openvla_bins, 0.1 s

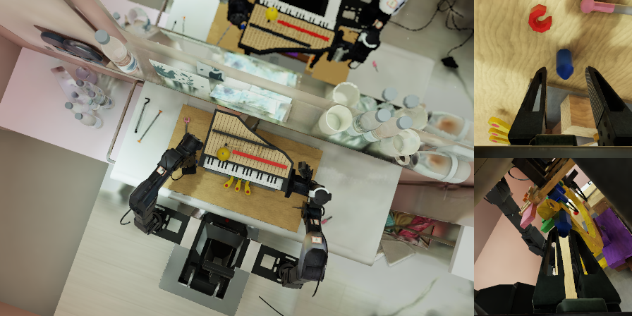R 121 69 1054, -96 -29 2, 21 -64 74, 8. L -172 13 1187, 16 5 99, -6 -100 6, 33. Camera 1296, 0 -6 -100

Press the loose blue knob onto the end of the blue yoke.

128 128 128 128 128 128 19 129 128 130 128 128 128 86
